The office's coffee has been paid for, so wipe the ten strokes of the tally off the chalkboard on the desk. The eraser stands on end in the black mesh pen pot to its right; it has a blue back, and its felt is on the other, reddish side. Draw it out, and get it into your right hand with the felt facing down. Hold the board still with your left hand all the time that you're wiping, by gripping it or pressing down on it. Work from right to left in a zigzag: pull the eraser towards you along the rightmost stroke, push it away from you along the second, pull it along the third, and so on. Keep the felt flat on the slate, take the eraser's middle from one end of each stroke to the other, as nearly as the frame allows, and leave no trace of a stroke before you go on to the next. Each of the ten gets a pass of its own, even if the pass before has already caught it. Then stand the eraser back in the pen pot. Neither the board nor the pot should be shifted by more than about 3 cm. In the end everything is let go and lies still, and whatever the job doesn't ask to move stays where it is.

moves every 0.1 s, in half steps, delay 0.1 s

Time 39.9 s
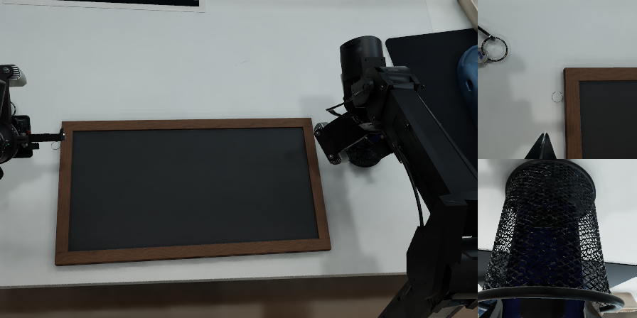C566 R594694351550584522458501591052 L443687336508584553599489504000

R498502504
R498502504
R498502504
R498502502
hold
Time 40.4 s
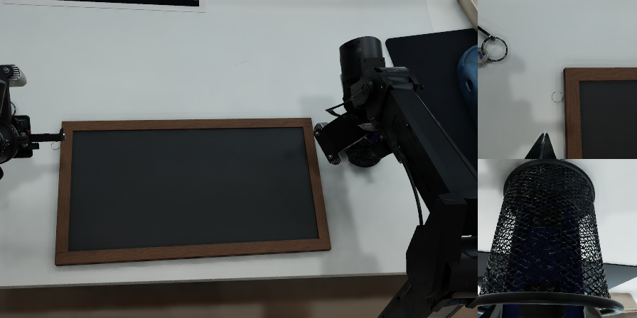C566 R594694351550584522458501591052 L443687336508584553599489504000

R498502502500500500514
R498500502500500500507
R500500500500500500506
hold
